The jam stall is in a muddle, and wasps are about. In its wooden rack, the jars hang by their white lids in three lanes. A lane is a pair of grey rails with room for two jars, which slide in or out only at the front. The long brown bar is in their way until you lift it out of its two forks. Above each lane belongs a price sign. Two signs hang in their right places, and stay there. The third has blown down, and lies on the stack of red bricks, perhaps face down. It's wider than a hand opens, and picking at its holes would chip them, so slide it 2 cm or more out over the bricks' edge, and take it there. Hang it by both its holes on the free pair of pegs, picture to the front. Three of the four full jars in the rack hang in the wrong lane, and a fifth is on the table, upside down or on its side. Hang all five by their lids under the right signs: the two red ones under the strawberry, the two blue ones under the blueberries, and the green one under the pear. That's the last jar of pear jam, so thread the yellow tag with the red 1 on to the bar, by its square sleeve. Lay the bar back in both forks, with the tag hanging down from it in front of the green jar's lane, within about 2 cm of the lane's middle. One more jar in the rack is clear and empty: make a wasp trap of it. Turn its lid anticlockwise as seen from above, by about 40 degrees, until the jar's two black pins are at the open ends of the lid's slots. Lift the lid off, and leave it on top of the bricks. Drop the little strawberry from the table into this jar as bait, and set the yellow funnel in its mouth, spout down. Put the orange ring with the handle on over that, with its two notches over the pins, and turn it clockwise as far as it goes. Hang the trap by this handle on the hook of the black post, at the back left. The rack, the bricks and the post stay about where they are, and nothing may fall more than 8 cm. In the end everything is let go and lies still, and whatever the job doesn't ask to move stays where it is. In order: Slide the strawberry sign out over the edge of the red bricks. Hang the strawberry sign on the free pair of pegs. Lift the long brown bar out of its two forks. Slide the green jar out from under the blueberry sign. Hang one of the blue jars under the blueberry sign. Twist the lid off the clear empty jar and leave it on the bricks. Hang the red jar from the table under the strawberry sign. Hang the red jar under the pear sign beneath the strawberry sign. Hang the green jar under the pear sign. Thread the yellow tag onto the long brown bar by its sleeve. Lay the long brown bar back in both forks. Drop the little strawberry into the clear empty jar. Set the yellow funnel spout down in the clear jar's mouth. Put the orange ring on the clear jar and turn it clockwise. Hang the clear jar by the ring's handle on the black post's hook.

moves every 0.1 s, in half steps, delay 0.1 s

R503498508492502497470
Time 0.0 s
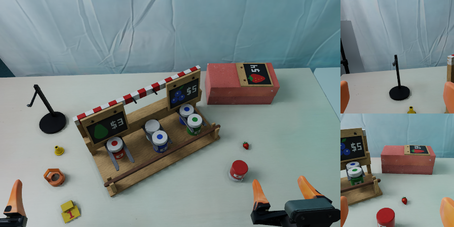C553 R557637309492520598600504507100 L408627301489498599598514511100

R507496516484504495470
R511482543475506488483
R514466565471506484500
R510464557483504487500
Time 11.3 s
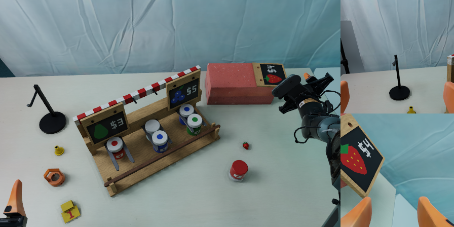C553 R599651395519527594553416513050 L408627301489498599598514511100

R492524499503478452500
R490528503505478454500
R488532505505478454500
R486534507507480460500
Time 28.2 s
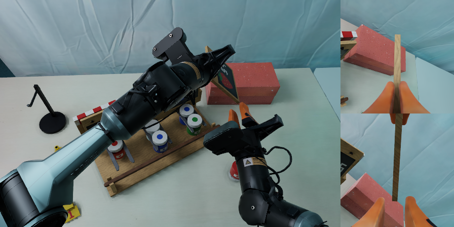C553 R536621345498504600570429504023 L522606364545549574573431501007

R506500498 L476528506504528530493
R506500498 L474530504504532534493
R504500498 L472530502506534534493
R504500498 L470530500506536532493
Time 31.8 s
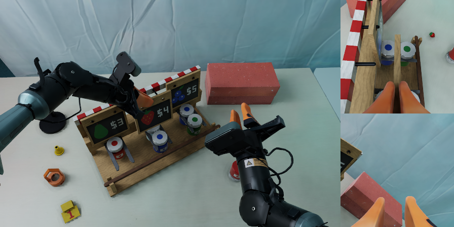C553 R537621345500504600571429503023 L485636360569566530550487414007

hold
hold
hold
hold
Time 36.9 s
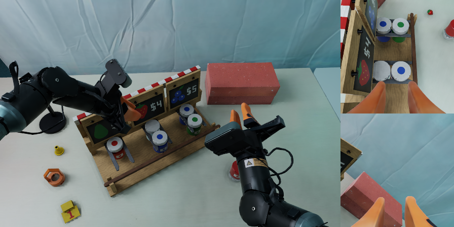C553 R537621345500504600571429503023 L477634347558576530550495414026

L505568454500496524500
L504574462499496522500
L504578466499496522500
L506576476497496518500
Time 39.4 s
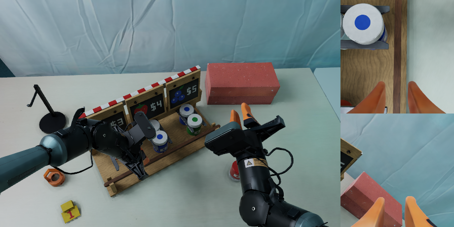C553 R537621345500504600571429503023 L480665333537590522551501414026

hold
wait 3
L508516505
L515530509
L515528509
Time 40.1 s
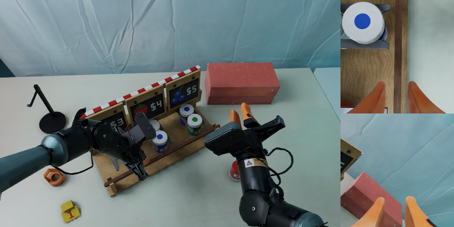C553 R537621345500504600571429503023 L480666334536591523551501414026

L518526507
L518520507
L517518509500500496500
L517514509
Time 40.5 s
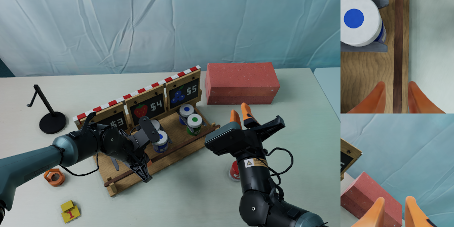C553 R537621345500504600571429503023 L482672334535591522551501414026

L516510507
L515508509
L517506509
L517508509
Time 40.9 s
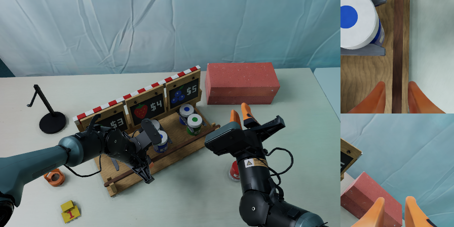C553 R537621345500504600571429503023 L483675335535591521552500414026

L515502509
L513496509
L512490507
L512488507
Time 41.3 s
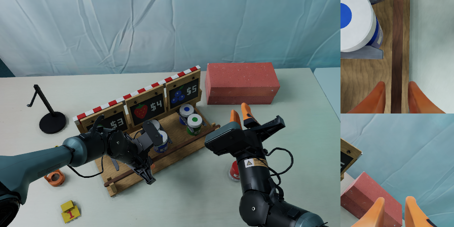C553 R537621345500504600571429503023 L483677335535591521551500414026

L510490507
L510490507
L508492505
L506494502
L502496500
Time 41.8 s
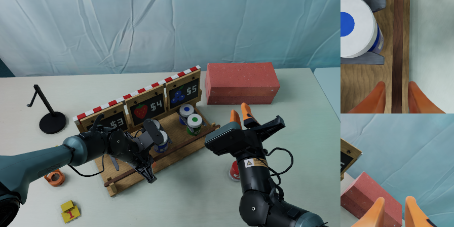C553 R537621345500504600571429503023 L485676336536591522551500414026

L502498500
hold
hold
L500500500500500498474
L500500500500500500474
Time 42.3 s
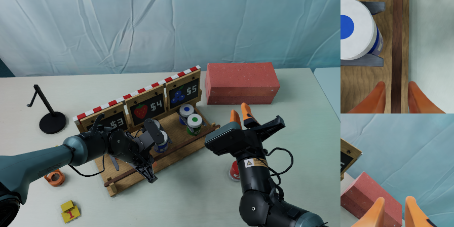C553 R537621345500504600571429503023 L485676336537590522551500414019

L498500500500500500488
L498500500500498500491
L498500500500500500491
L498500500500500500491
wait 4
L498484498
L498468498
L507458482
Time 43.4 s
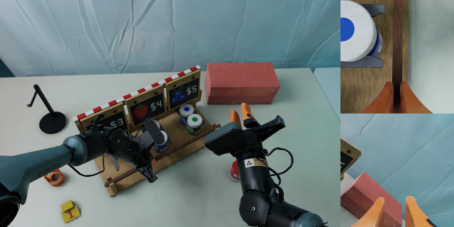C553 R537621345500504600571429503023 L485675336537590522551500414010

L518454467
L524460443498504500491
L529466424496508502491
L521478427496508502491
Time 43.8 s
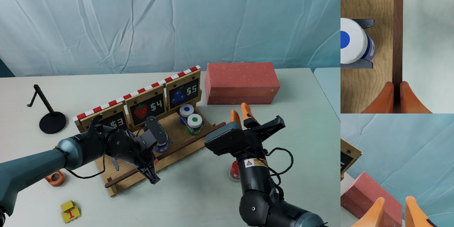C553 R537621345500504600571429503023 L488668331538589523550501414010

L505490422496518504491
L491496415498526504491
L487498421498528504491
L489514421498530504491
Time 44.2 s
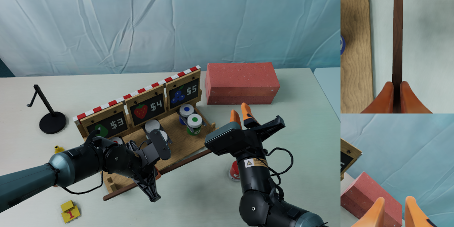C553 R537621345500504600571429503023 L490665319540590519542501409010

L491530421498530502491
L491540423500530502491
L494550433500528500491
L496554442502524498491
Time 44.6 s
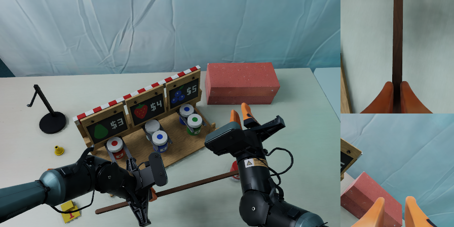C553 R537621345500504600571429503023 L488670306541591511527500404010

L497556448502522498491
L498540466502516500491
L498542476500510502491
L497542482500506502491
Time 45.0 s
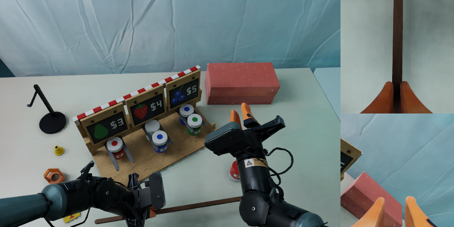C553 R537621345500504600571429503023 L487677299543590507516501401010

L495546482500506502491
L495542484498506502491
L497530488498506502491
L497526490
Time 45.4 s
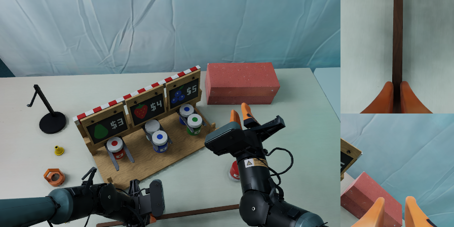C553 R537621345500504600571429503023 L487683297544590507513501401010

L497526492
L497526492
L497528492
L497526492
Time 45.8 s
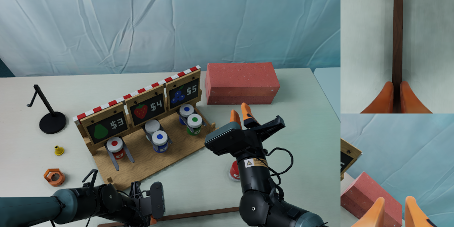C553 R537621345500504600571429503023 L487685297544590507512501401010

L497524492
L495518492
L495512492
L495510492
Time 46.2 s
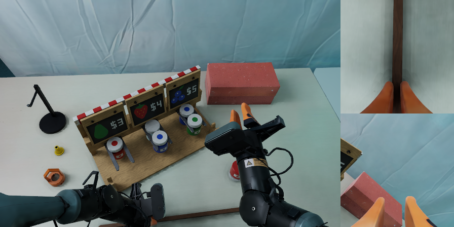C553 R537621345500504600571429503023 L488688297544590507512501401010

L495510492
L495510492
L496508494
L498504496
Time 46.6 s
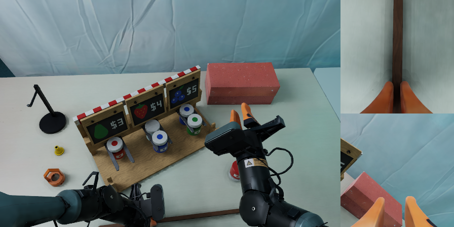C553 R537621345500504600571429503023 L487688297543590506512501401010

hold
hold
hold
R496508504496498504540 L500500500500500500521
R492518507491496509540 L500500500500500500521
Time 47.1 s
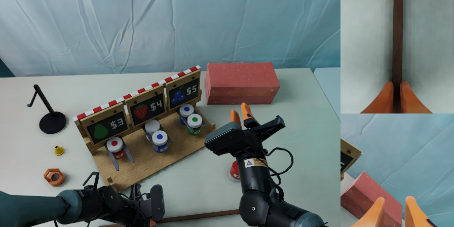C553 R537621345500504600571429503030 L487689296543590506512501401012

R481540517481490519526 L488478497500500500515
R474558524472488526508 L478456497
R466570532466484530500 L470436496
R462572534466484532500 L466430494
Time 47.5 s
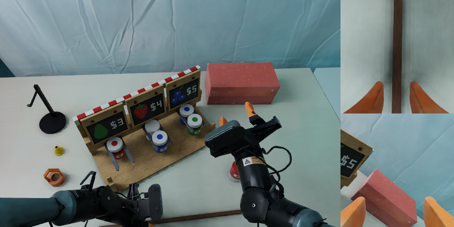C553 R535627347495513599577437512063 L485685296543590507512502401029

R460572533466484534500 L474452494
R462572534466484534500 L484476495
R462572534464484534500 L492492495
R462572534464484534500 L496494498
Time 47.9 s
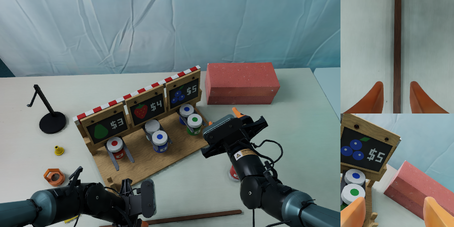C553 R530639351483530594585456529063 L482678296543590506511501401029

R464570532466484532500 L496494498
R468564528468486530500 L498496500
R475550522475488522500
R479540521479492519500
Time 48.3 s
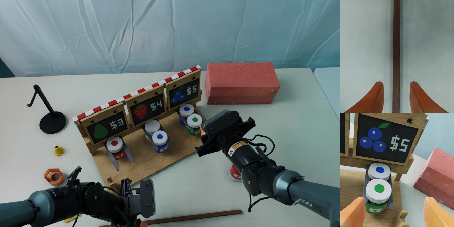C553 R525650355470542585588478542063 L482678295543590506511501401029

R485534519483494517500
R487532519485494515500
R489526517487496513500
R489518515491496511500
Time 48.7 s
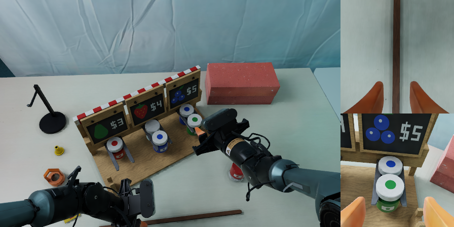C553 R523656357463548579588490547063 L482678295543590506511501401029

R493510514494498508500
R493510514495498508500
R493510516495498508500
R493514516494498508500
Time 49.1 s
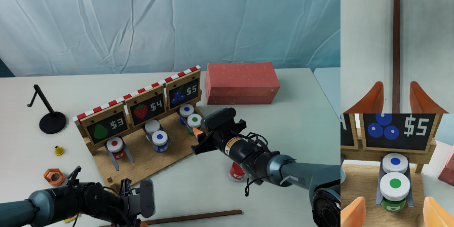C553 R521658358459550577587496549063 L482678295543590506511501401029

R495510516494498508500
R497506514498498506500
R499502512
R499500510
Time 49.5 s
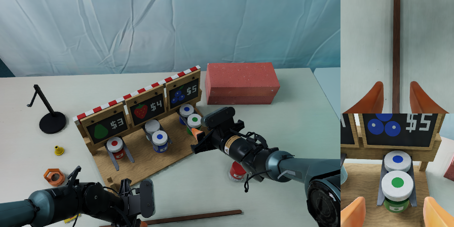C553 R521660359457551574586500550063 L482678295543590506511501401029

R499498510
R499498508
R501498508
R502500504
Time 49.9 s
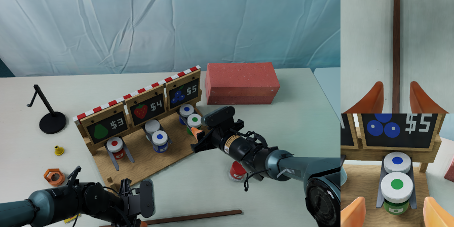C553 R520660360457550575586500550063 L482678295543590506511501401029

hold
hold
hold
R491510515
R484518529
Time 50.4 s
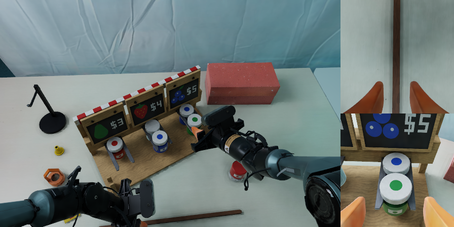C553 R521660360456550575586500550063 L482678295543590506511501401029

R484516527
R484514523
R485512521
R485512521
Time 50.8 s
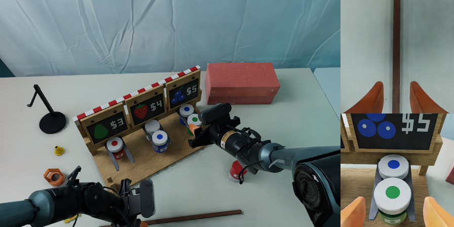C553 R519663365457550575587501550063 L482678295543590506511501401029

R487510517
R489506509
R490504507
R489504509
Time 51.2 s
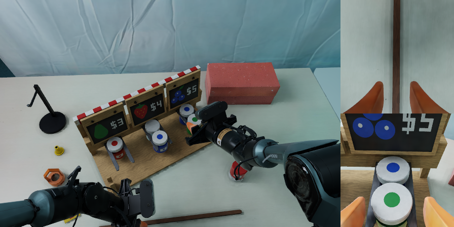C553 R517665367457551575587501550063 L482678295543590506511501401029

R489506513
R489508513
R491506509
R492502503
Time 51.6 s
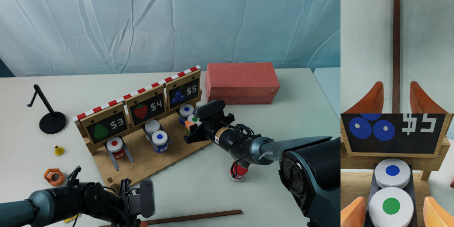C553 R516666370457551575587501550063 L482678295543590506511501401029

R494500500
R496498500
R496498500
R496498500
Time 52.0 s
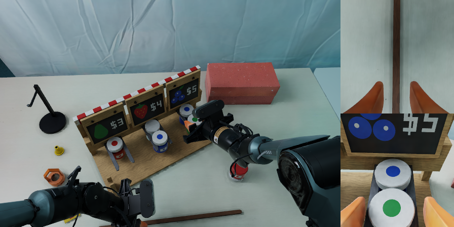C553 R516667370457550575587501550063 L482678295543590506511501401029

hold
hold
hold
hold
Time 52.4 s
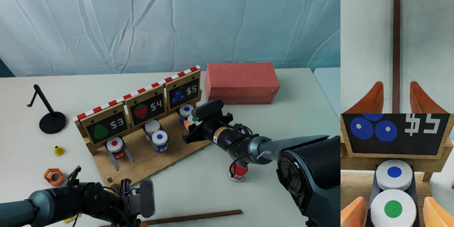C553 R516666370457550575587500550063 L482678295543590506511501401029

R500500500500500500460
R500500500500500500460
R500500500500500500460
R502500500498500500460
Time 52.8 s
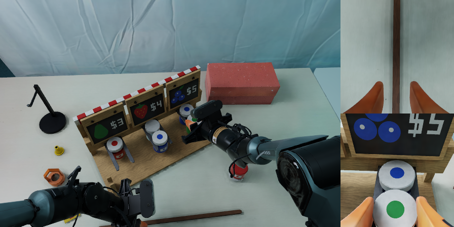C553 R515666370456550575586500551046 L482678295543590506511501401029

R502500500500500500460
R502500500500500500460
hold
hold
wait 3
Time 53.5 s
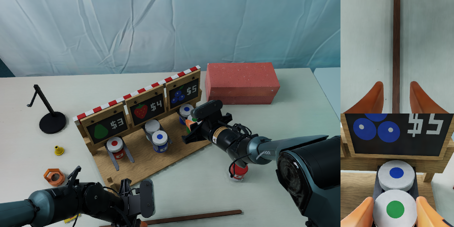C553 R515666370456550575586500550046 L482678295543590506511501401029

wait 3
R507498486
R516498473
R525498457
R531498448
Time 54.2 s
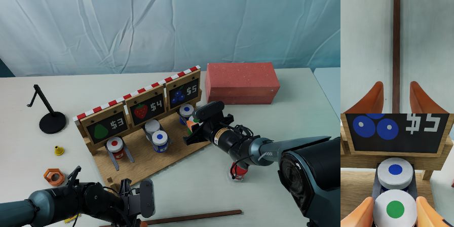C553 R516666368456550575586501550046 L482678295543590506511501401029

R534500434
R535502422
R524502433
R502504434
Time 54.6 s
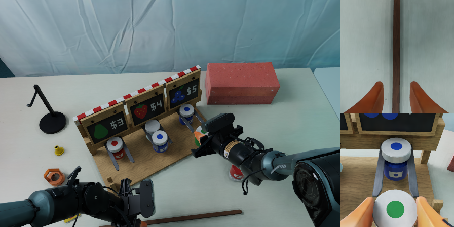C553 R522667357457551574587501550046 L482678295543590506511501401029

R480500435504500502490
R470500430
R475496448
R481500459506502502490
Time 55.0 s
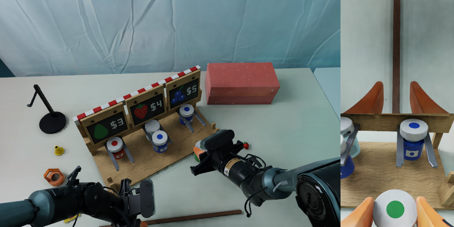C553 R520670346456552573586502551046 L482678295543590506511501401029

R484502465506504502490
R486506465506502502490
R488510469
R490512473
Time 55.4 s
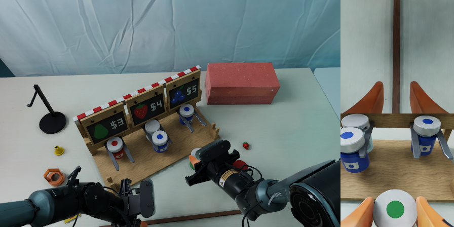C553 R516671340456550574586501550046 L482678295543590506511501401029

R495508482
R499510490
R500514494
R502518494
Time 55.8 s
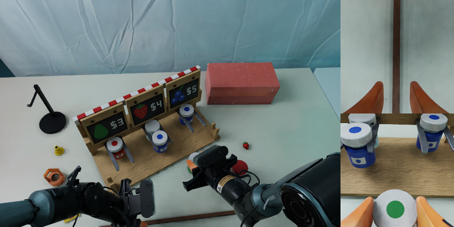C553 R515672338456550575586502550046 L482678295543590506511501401029

R502518494
R502520494
R502514494
R502508494
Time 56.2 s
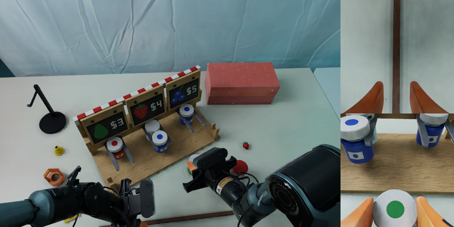C553 R515675338456550575587502550046 L482678295543590506511501401029

R502502494
R502502494
R502502496
hold
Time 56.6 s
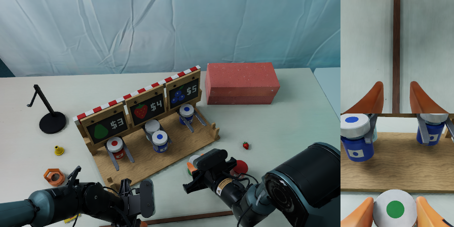C553 R516675338456550575587501550046 L482678295543590506511501401029

hold
hold
R500500500500502500519
R500500500500502500519
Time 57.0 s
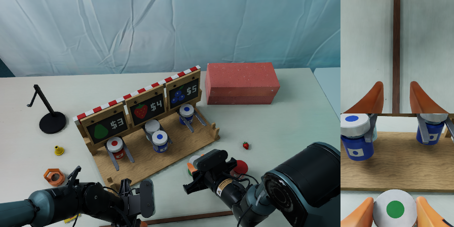C553 R516675338456550575587501550046 L482678295543590506511501401029

R500500500500500500516
hold
R500504498
R500504498
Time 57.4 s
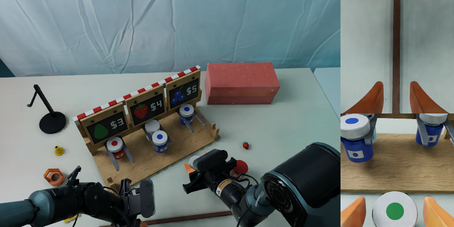C553 R516675338457549576587501549063 L482678295543590506511501401029

R500504498
R509490485
R516476471
R508452464
R494436468
R466446494
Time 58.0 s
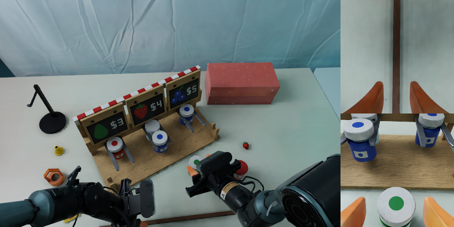C553 R517670334456549575587501550063 L482678295543590506511501401029

R447466517
R436474536
R433470542500502502500
R439476538
